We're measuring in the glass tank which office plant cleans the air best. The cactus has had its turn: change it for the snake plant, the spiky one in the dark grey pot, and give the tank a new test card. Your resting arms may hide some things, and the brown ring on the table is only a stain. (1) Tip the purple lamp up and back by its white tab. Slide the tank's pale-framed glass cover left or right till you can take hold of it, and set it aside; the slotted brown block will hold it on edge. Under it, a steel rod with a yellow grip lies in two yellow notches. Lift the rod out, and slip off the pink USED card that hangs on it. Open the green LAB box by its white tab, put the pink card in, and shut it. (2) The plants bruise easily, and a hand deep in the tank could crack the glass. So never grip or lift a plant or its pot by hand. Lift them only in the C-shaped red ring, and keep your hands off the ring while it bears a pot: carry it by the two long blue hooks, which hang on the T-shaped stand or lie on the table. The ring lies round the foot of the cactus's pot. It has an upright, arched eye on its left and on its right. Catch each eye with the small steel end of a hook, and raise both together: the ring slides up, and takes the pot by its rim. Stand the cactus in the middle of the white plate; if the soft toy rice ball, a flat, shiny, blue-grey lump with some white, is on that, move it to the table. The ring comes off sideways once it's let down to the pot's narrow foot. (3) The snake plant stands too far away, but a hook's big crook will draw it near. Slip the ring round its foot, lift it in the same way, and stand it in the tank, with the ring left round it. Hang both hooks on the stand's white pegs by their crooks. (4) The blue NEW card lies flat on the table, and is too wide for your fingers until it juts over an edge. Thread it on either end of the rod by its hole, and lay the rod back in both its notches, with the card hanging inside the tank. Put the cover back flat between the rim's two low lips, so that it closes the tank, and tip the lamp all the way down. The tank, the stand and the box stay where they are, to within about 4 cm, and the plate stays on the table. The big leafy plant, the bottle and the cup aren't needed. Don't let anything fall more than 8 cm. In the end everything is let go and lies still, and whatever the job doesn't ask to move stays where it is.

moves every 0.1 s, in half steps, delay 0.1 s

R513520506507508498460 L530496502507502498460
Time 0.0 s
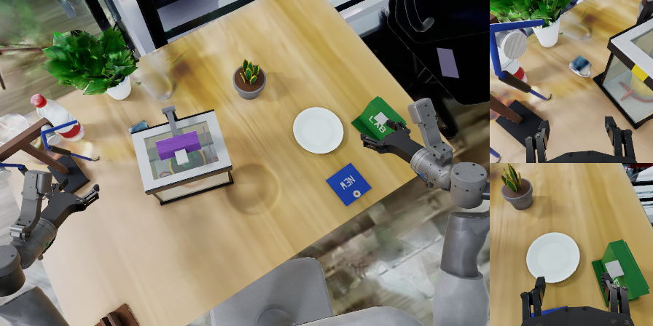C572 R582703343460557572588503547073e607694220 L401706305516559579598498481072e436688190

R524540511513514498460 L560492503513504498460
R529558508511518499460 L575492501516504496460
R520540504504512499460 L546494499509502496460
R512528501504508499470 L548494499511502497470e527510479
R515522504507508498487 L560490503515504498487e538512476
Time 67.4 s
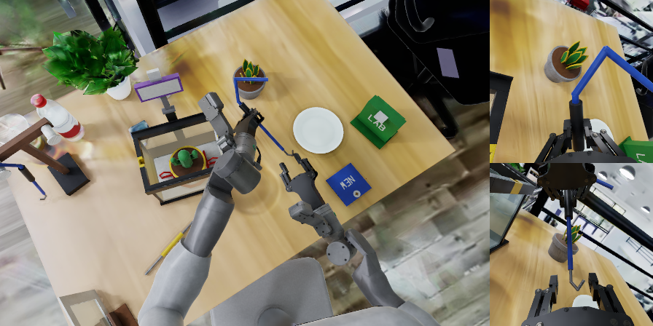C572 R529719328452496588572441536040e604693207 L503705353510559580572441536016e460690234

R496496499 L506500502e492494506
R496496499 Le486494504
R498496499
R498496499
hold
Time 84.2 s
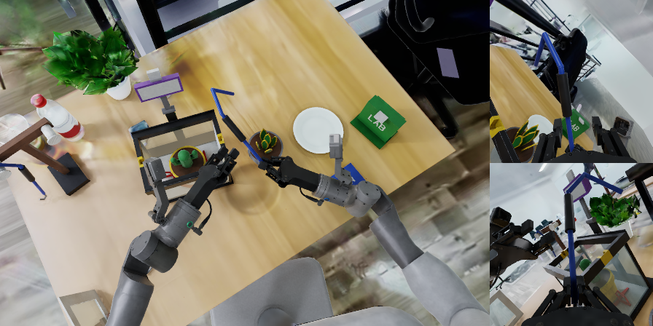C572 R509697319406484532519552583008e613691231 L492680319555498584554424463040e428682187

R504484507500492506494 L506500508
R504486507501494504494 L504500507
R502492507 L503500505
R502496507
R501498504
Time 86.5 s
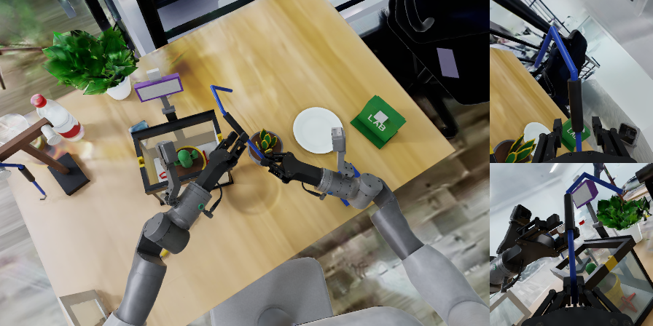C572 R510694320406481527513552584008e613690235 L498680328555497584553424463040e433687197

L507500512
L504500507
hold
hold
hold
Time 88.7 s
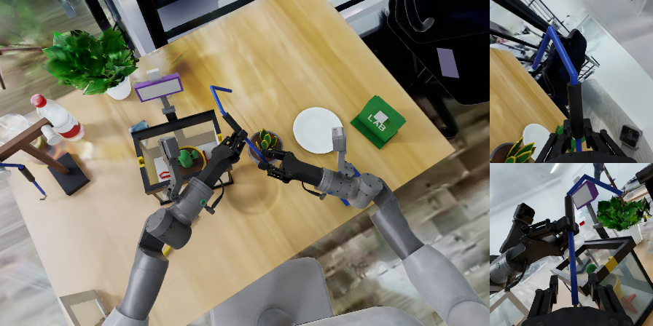C572 R510694320406480527513552585040e613690234 L499680330555497583553424462016e434687199

hold
R527508491
R554514484
R558518485
R546506486503500490500
R542496485507502483500
R512482493512502472500 L501506496505492510490
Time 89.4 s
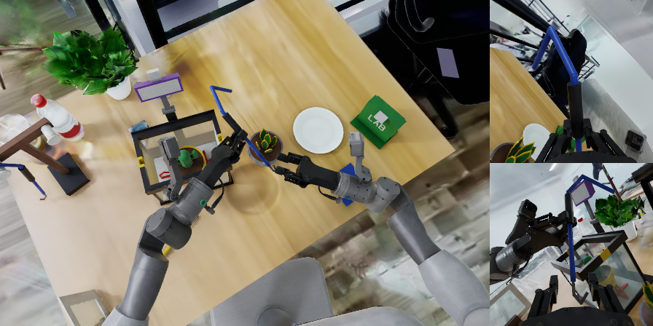C572 R521695317405483527515550585040e620687232 L499680330555497583553424462016e434687199

R481474501516500465500 L502514494512486522490
R465458505518500466500 L510520488513486527490
R465458507518500466500 L510520488511486526490
R464458502518500466500 L510518488511486526490
R465456505518500466500e498494535 L510516488513486527490
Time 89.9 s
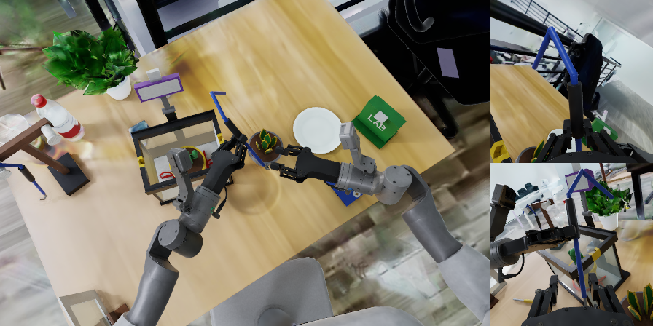C572 R516688319405509528530531590040e627682235 L498684329544499590572441463016e435688196

R477470500512498481500e494500521 L509510490508492515490
R478470504512500487500 L509510492505494510490
R479480507510502478500 L504510495508490517490
R477470502512500481500 L509512492508490515490
R485480502508500488500 L508506494504496507490
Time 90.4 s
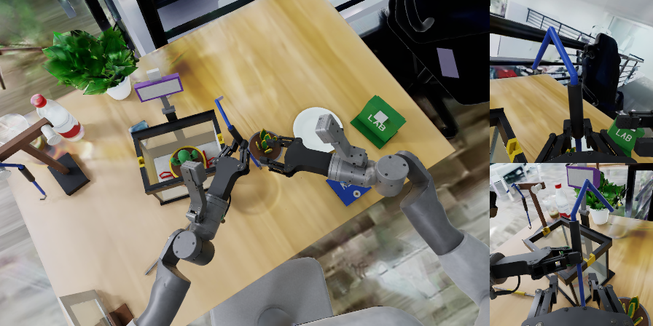C572 R510682320408526531535515592040e626681242 L498687327536498593584457467016e436689194

R487488501505500489500 L506510493505494512490
R487488501505500489500 L502512494508490517490
R487484501507500491500 L508512494506492514490
R492492500505500495500 L505508495504496509490
R492494500504500493500 L504508495504496507490e514508494
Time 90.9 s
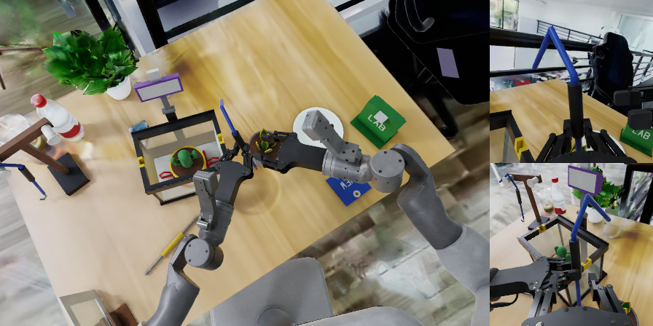C572 R508679321411532533537508593040e624680248 L499689326530496595590469470016e438690193

R491494502505500491500 L503510497507492512490e517508492
R489486501507500491500 L501512496507490512490
R491490502505500491500 L505510495505492512490
R494492500 L505508495502496507490
R496496499 L505504497
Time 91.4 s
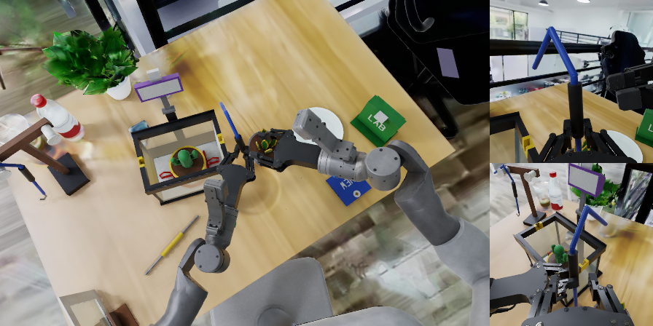C572 R506677321414537534537502593040e622679251 L499691325524494597595480475016e441691192

hold
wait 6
R483508508
R471514515
R470514516502500501500
R480508513
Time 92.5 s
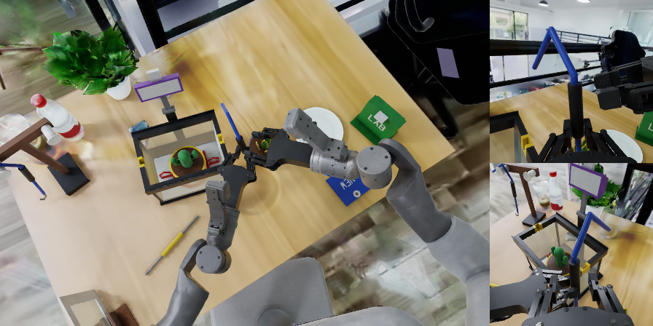C572 R502678323414537534537501593040e620680253 L500691325524494597595481475016e441691192

R483508510
R485506510
R487506509
R487504509
R490504507
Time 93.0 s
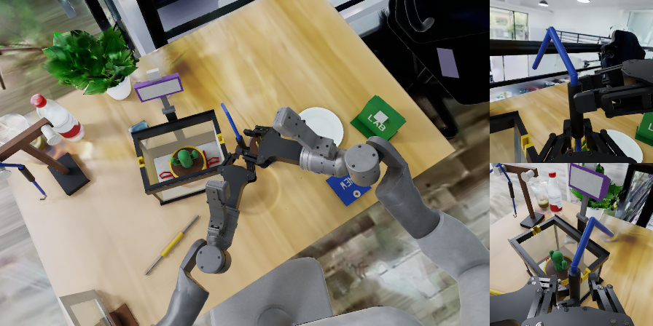C572 R498680325414537534537500593040e616681255 L500691325524494597595481475016e441691192

R490504507
R490506507
R492504506
R497502503
hold
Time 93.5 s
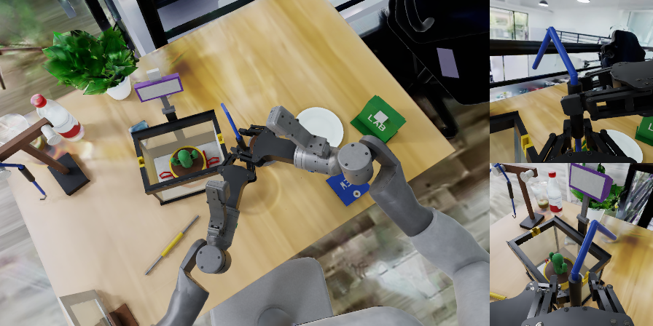C572 R495681325414537534537501593040e614681256 L500691325524494597595481475016e441691192

hold
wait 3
R499500502500500500461
R499500502500500500461
R500500500500500500474
R500498500500500500485
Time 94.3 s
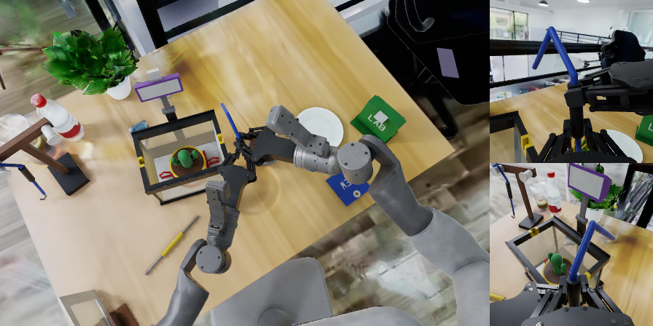C572 R495681326414537535537500593016e614681257 L500691325524494597595481475016e441691192

R500498500500500500485
R500500500500500500485
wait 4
L500500500500500500525
L500500500500500500525
L500500500500500500520
L500500500500500500505
hold
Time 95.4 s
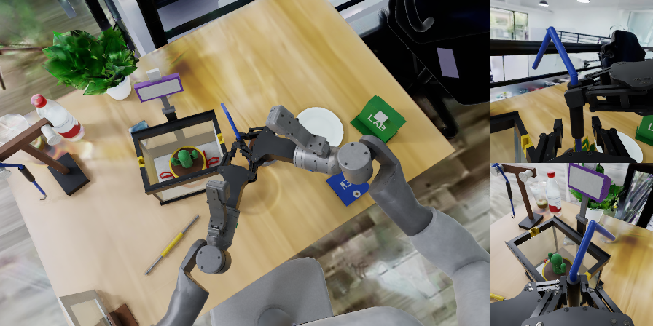C572 R495681326414537535537500593016e614681257 L500691325524494597595481475039e441691191

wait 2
L491502473
L481504443
L481506444
L460506466497490503500
L438504478495482505500
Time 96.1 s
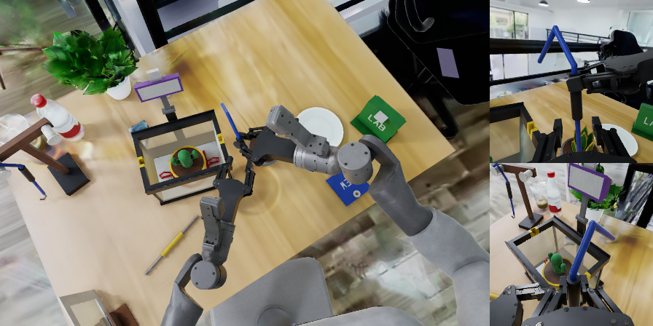C572 R495681326414537535537500593016e614681257 L496692316523494597595481477039e437687184

L439504480495482505500
R498468499 L439506487494482507500
R494440500 L433506493494480507500
R491416502503502503490 L428504496494478507500e507496477
R494446500 L457502496497488503500e509500482
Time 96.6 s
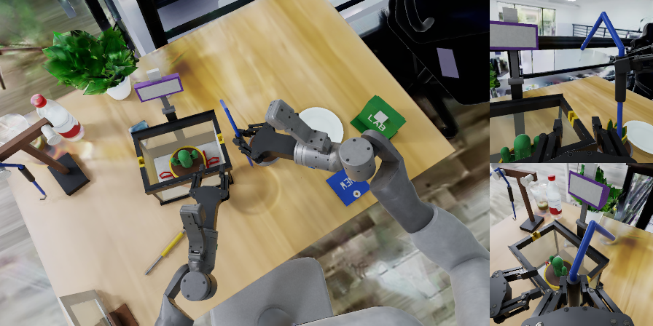C572 R495675326414538535538501593016e612681259 L479693313505500600599484495039e434684178

R492446500503500505490 L457502496497486503500
R492438500 L441504496495482505500
R491418502503502505490 L430504497495478505500
R494446500 L457502498497488503500
R477454500504502507490 L459502497497488503500
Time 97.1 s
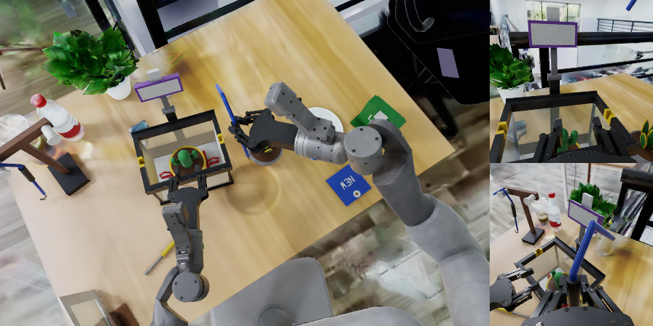C572 R493660326414535537539501592016e606680264 L466695313490504599599488510039e435683175

R462450502505506510490e464500517 L439504495495482505500
R454438499507508512490e457500519 L428506496492478506500
R449462498506508514490 L428504496492478506500
R440484497508508517490 L428502496495478505500e514508494
R442504498506508514490 L431502495495478505500e518510495
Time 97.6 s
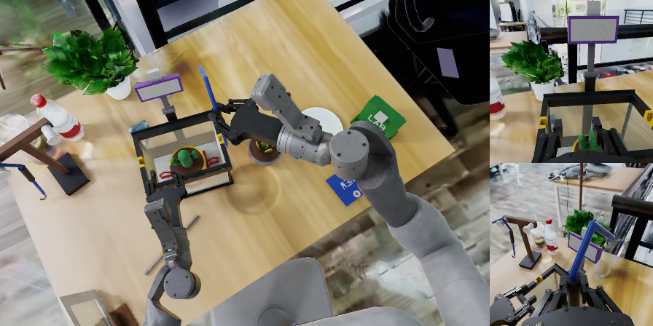C572 R483648328414524545546499589016e597681266 L450696312473508596596493527039e436683174

R466534496502504507490 L427506494495476505500
R488558497 L424506495494478507500
R501568498 L428504498494478507500
R502568499 L428502498495478505500
R501568498 L428502498495478505500
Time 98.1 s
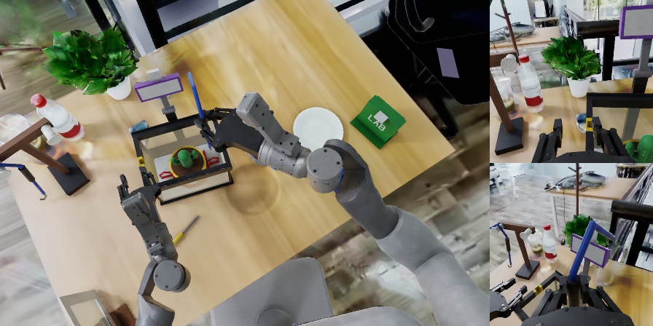C572 R477657328414518548549500587016e596685261 L432698310454512588589500546039e438685175

R502570499 L426502497494478507500
R501556498 L428502498495478505500
R502544499 L426502497495476505500e519518522
R502536499 L428502498496478505500e519518522
R502536499 L426502496496478505500
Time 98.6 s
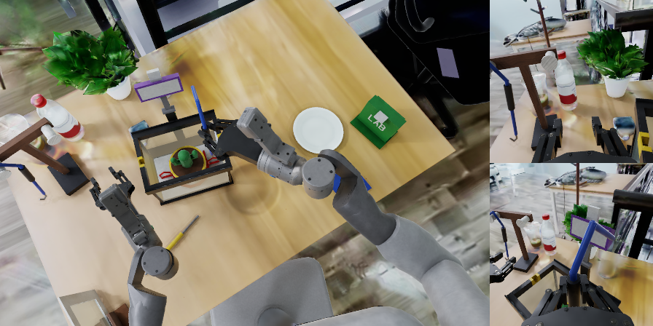C572 R478669328414518548549500587016e599687257 L413699309437514577578507562039e441688180

R501538498 L423502494494476507500
R501536498 L428500498494476507500
R501538498 L428500498494478507500
R502536499 L428502498495478505500
R502534499 L432500497496480505500
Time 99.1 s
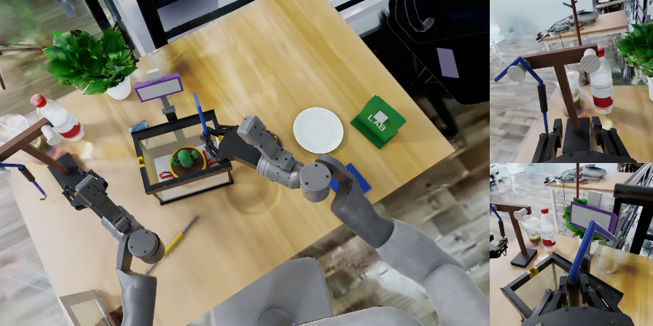C572 R478677328414518548549500587016e600688254 L395700307423514562563514576039e442691187

R501524498 L458498501497488503500
R501520498 L465500498497488503500e509508521
R501518498 L463500498497488503500e512508522
R501520498 L465500498498490501500
R501518498 L471498500499492502500
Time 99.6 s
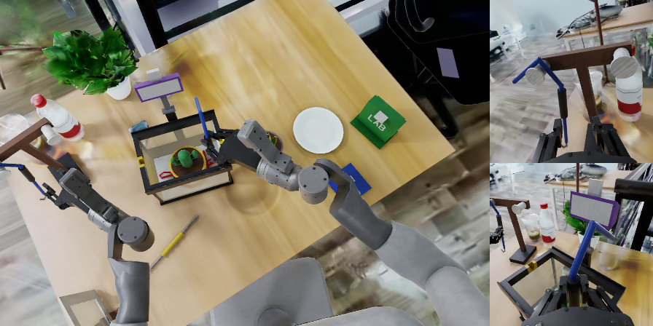C572 R478682328414518548549500587016e601688253 L384701307415513552553519582039e443692193

R502514499 L477500500499492502500
R502512499 L482498499499494502500
R502512499 L484496499499496502500
R501512498 L484498499499494502500
R501510498 L484498499
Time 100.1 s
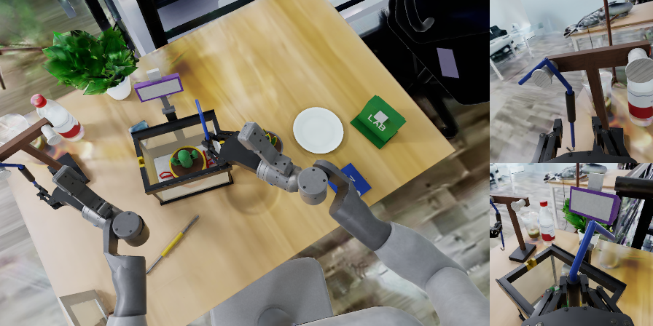C572 R478684328414518548549500587016e601688253 L380701306413513547549520585039e443693196

R501510498 L485498500500496500500
R501508498 L487498501
R501508498 L493496502
R501504498 Le509504505
R501504498 Le509504505
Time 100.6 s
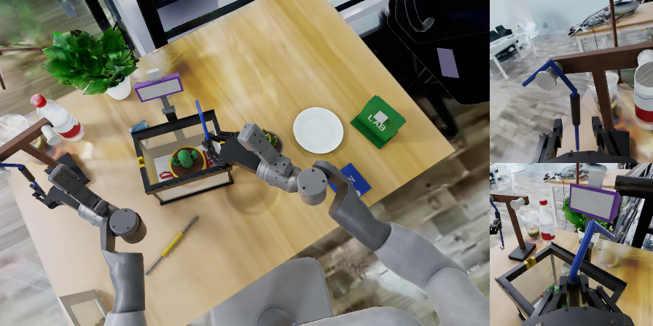C572 R478685328414518548549500587016e601688252 L377701306412512545547521586039e443693197

R501504498
R501504498
R501504498
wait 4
L478504510
L461506520
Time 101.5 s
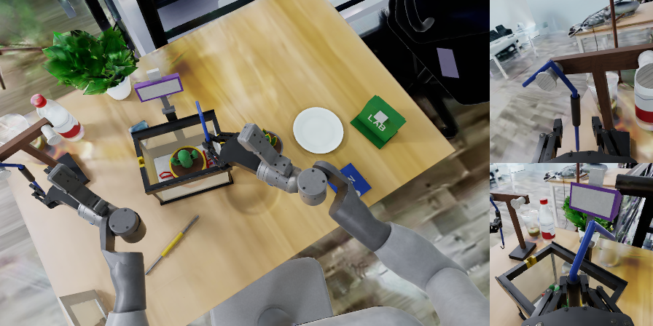C572 R478685327414519548548500588016e601688252 L376701307412513545547520586039e444693198

L455502518
L467500513499500502500
L474502511
L476502510
L481500509
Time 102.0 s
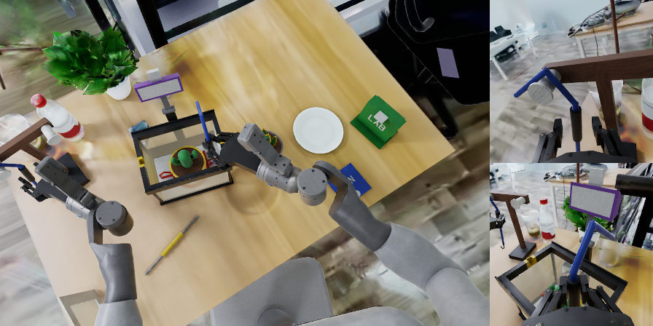C572 R478685327414519548548500588016e602688252 L369702311412512545547521586039e441692202

L484500506
L486502506
L486502506
L486500506
L486500504
